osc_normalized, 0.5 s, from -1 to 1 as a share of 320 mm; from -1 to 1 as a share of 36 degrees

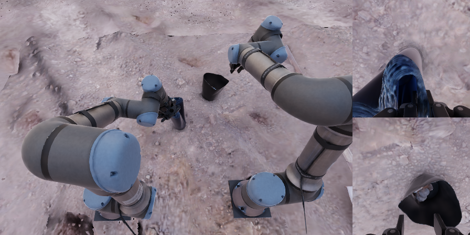R 617 -309 255, 11 24 -96, -20 96 22, 42. L 413 56 161, 15 -17 -97, -63 75 -23, 14. Camera -143 7 1046, 52 1 -86, -2 -100 -2

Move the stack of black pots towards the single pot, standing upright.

[0.000, 0.000, 0.000, 0.000, 0.000, 0.000, 0.04, -0.014, 0.014, 0.082, 0.003, 0.004, 0.000, 0.35]
